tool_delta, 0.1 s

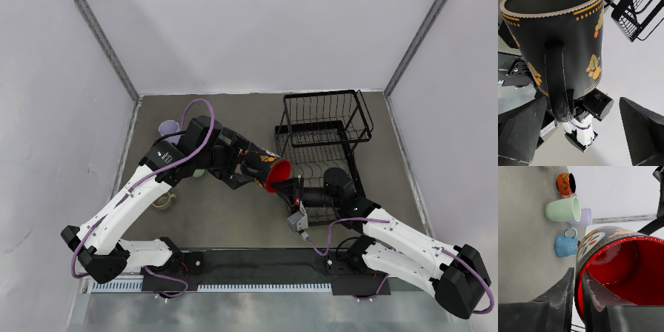R 54 750 338, -97 21 12, -17 -95 27, 7. L -7 637 356, 63 67 38, 37 -70 61, 80. Camera 962, -3 88 48, 100 3 0

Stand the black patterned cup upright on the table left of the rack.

R493509495496502495493 L505489500506502500501
